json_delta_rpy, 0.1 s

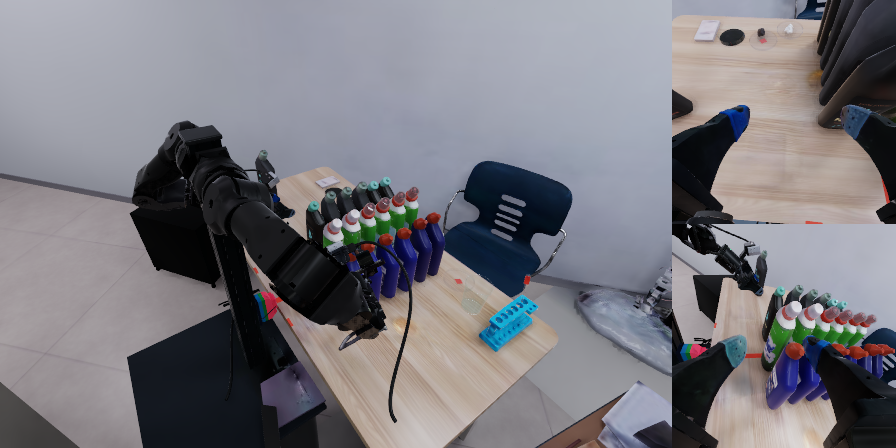R 190 -178 276, 33 94 -11, 90 -28 33, 57. L 242 209 170, 85 4 -52, 5 -100 1, 93. Camera -120 -639 784, 44 66 -60, 83 -55 0

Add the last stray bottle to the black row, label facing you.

{"right": {"grip": 0.62}, "left": {"position": {"x": -0.4, "y": 13.5, "z": -1.1}, "rotation": {"roll": 0.1, "pitch": 0.3, "yaw": 1.7}, "grip": 1.00}}
